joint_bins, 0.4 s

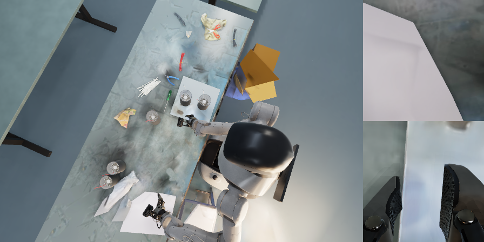R joints -91 -94 68 -98 -121 11 66, 380 -150 18, 52 -23 -82, 17 -91 37, 29. L joints 119 -43 -116 -98 39 -21 -26, 374 504 149, 75 -13 -65, -17 -98 0, 120. Camera 319 90 1424, 7 -14 -99, -92 -39 -1

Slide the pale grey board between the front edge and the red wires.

128 131 131 127 130 125 128 55 128 128 128 128 128 128 128 255
